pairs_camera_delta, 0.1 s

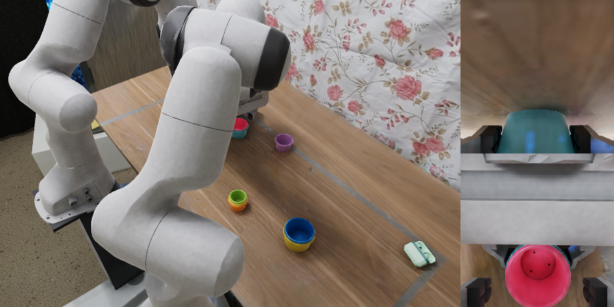R 30 -111 1208, -1 71 70, 87 -34 36, 78. L 23 -88 1249, 40 91 -10, 87 -34 35, 57. Camera 837, 0 -71 -70

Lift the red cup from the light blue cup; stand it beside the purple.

R: position x=-1 y=+3 z=+8 rotation rx=+0.5 ry=+1.0 rz=+0.2 | L: position x=+0 y=+0 z=+0 grip=-4
